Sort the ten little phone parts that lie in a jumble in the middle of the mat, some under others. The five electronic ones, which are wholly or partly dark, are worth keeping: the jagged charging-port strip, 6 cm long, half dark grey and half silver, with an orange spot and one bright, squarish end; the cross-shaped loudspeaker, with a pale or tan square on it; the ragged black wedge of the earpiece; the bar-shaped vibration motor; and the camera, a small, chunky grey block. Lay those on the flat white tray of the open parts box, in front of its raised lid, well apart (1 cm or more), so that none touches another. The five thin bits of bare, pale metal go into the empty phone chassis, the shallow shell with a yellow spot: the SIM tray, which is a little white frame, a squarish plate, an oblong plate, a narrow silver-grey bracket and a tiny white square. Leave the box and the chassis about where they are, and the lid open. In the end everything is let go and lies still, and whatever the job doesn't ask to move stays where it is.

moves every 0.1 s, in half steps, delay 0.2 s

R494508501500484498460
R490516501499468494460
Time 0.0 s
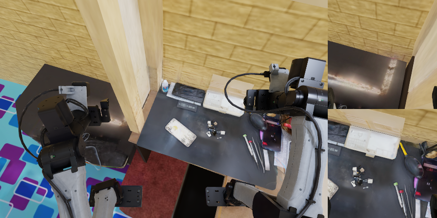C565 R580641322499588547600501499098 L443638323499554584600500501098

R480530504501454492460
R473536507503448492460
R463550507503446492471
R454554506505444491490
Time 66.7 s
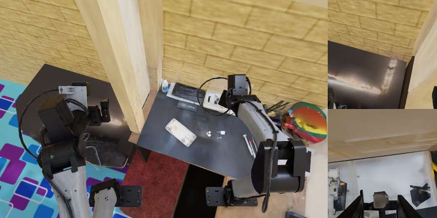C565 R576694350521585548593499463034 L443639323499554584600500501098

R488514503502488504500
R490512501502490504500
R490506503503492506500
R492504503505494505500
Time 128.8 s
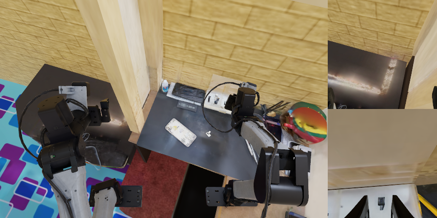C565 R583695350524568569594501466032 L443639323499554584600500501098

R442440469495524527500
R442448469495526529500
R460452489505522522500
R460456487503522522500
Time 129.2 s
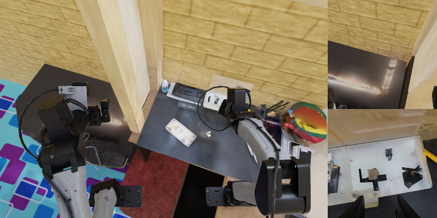C565 R574695341522581555591503459032 L443639323499554584600500501098

R452464474497524523500
R458462485502518520500
R456466487503520522500
R449472476495522525500
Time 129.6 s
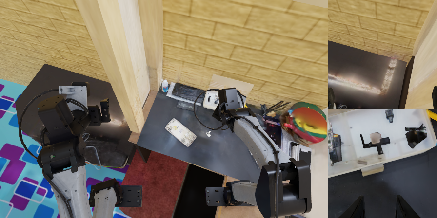C565 R568696334520588543586505449032 L443639323499554584600500501098

R454472485499516522500
R448480484497518527500
R442492473489520529500
R447492480493516525500
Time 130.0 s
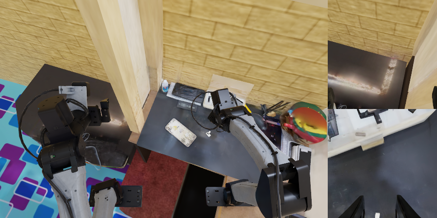C565 R562696327518593533580506441032 L443639323499554584600500501098

R448500484489518528500
R449504480485518528500
R456502485489514526500
R459504493487516528500
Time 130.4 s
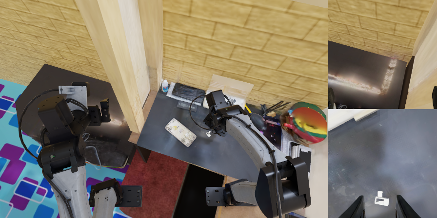C565 R557699321512597522575506434032 L443639323499554584600500501098

R465508496484518530500
R470506500485514526500
R477502507492512519500
R481500510500508514500
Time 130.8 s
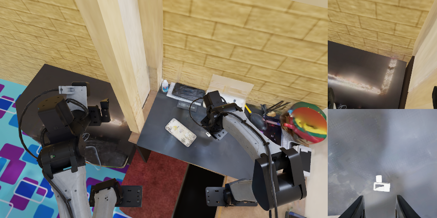C565 R553703317504599510569504428032 L443639323499554584600500501098

R485502512499506512500
R489502509499506510500
R491500511501504508500
R491500511503504508500
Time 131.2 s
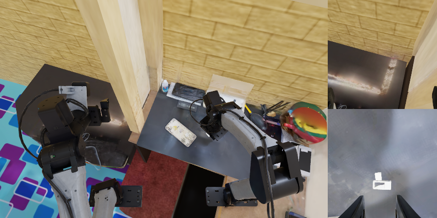C565 R551706316501600505567503425032 L443639323499554584600500501098

R491502509503504508500
R493504507501504506500
R494504503500500504500
R496504500500498502500
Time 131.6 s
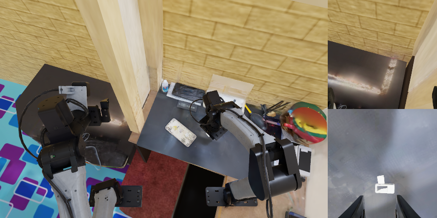C565 R551707317500600505566504425032 L443639323499554584600500501098

R496500500
hold
hold
hold
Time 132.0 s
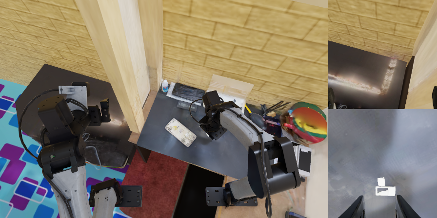C565 R551708317500600504566503425032 L443639323499554584600500501098

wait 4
R496498500
hold
hold
hold
R504504500498500498500
R508508499497500494500
R510512499495500493500
R509518495493500493500
R509520495491500493500
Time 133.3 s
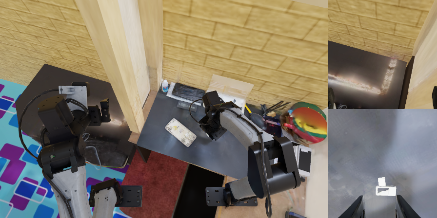C565 R551709317500600504566503425032 L443639323499554584600500501098

R509516495493500495500
R508514497495500495500
R507514495495500495500
R507514495495500495500
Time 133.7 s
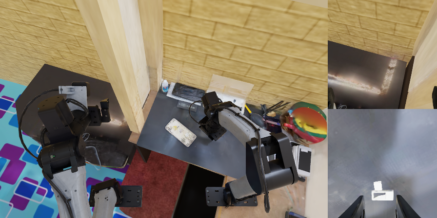C565 R551711316500600501566500425032 L443639323499554584600500501098

R508510497495500495500
R506508499
R506506499
R506504501
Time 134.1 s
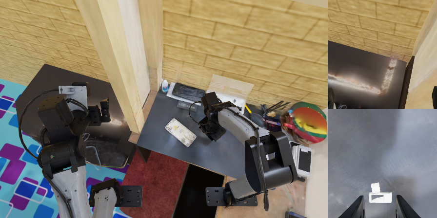C565 R551712316501600499566499425032 L443639323499554584600500501098

R506504501
R506504501
R506504501
R506504501
R506504501
R506504501
R506502501
R506502501
R506504501
R506502501
R506502501
R506502501
R504504502
R504502502
R506502501
R506502501
R506502503
R506504501
R506504501
R506504501
R506502501500500496495
R506502501500500496495
R504502502500500496491
R504502502500500496491
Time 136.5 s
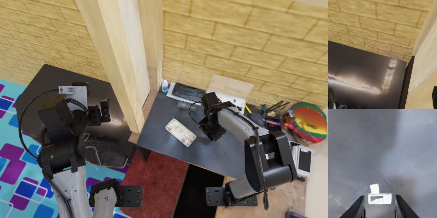C565 R551712315501600499566498425029 L443639323499554584600500501098

R504502502500502498491
R504502502498502498491
R504504500498500498491
R502502502500500498495
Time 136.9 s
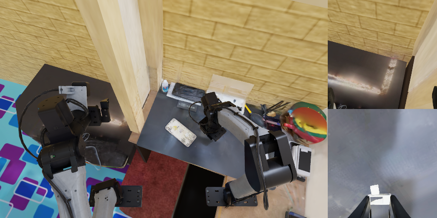C565 R551712316502600499566498425020 L443639323499554584600500501098

R504502502500500498495
R504504500498500498495
R504504500498500498506
R504502500
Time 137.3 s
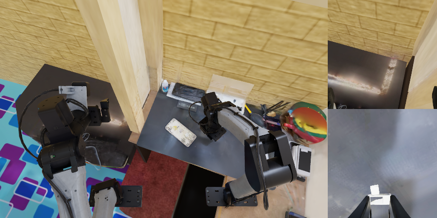C565 R551712316502600499566498425020 L443639323499554584600500501098

R504502500
R504504500
R502502502
R504502500
R504502502
R502502502
R502504502
R502502502
R502502502
R504504502
R502502502
R502502502
R504502502
R502502502
R502502502
R502502502
R502504502
R502502502
R499472512512500503500
R497442525527500505500
R478424517523496505500
R460416505512490503500
R433440496504488502500
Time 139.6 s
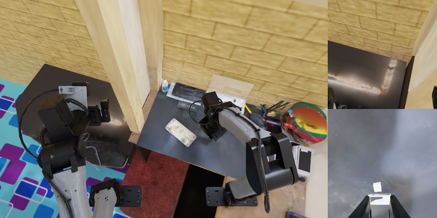C565 R551709316501600503566502425020 L443639323499554584600500501098

R415456500506492503500
R413470495504496503500
R414484490500498504500
R416496490498498502500
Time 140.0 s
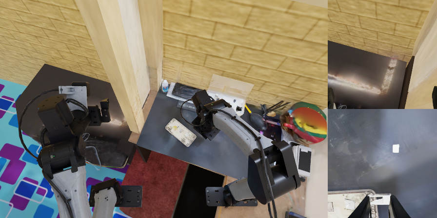C565 R539701314501600504574502433020 L443639323499554584600500501098

R426498491498500502500
R439506493498500504500
R449510496498498504500
R457512497497498504500
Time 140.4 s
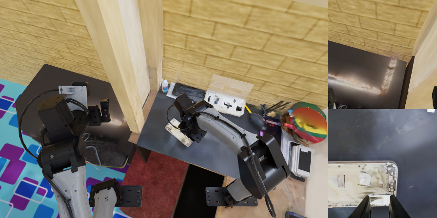C565 R529703311502600501577499437020 L443639323499554584600500501098

R462512503499500508500
R468510504501504510500
R474508503501504510500
R481510496499504508500
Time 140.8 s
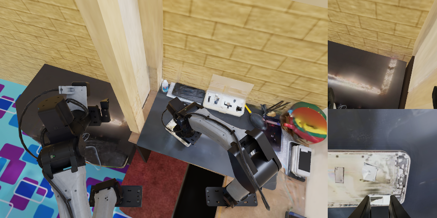C565 R525707310504600498579496439020 L443639323499554584600500501098

R487514494499504506500
R491516489497504504500
R497516490
R499512494498502500500
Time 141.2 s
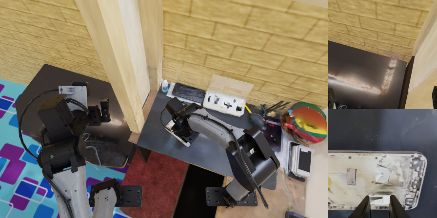C565 R523709311501600500579499438020 L443639323499554584600500501098

R499508494
R499504494
R499504494
R499504494
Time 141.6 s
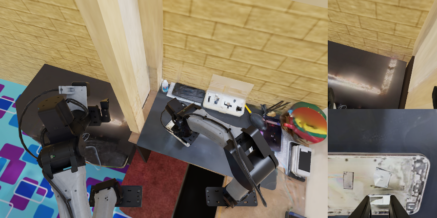C565 R523710311501600500579499438020 L443639323499554584600500501098

R499504494
R499502494
R499502494
R499502494
R499502494
R499502494
R499502494
R498502496
R496500497
R496498498
hold
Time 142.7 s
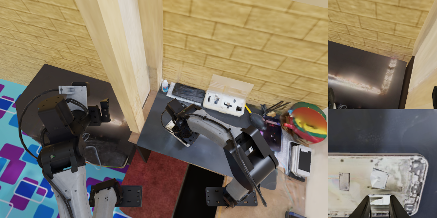C565 R524711310502600499579498438020 L443639323499554584600500501098

hold
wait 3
R498498498500502502514
R498496498500500502509
R496494500
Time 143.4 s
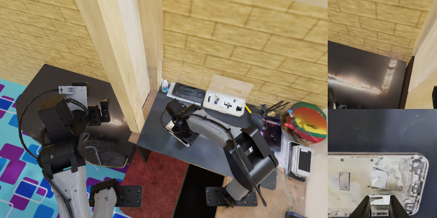C565 R524711310502600500578498438022 L443639323499554584600500501098

R496492500502500504500
R491464507511500511500
R488438514518500516500
R502424518518502516500
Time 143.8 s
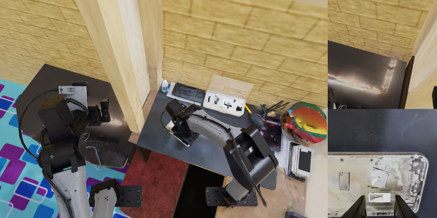C565 R524710310501600500578499437029 L443639323499554584600500501098

R523428519513502510500
R549446524506502503495
R567456534506502503495
R557462535508498503491
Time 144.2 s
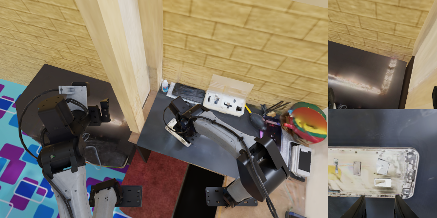C565 R525703311497600506577506436028 L443639323499554584600500501098

R559468535508496503492
R566476532506494501500
R564478528506494501500
R568486526506494501500
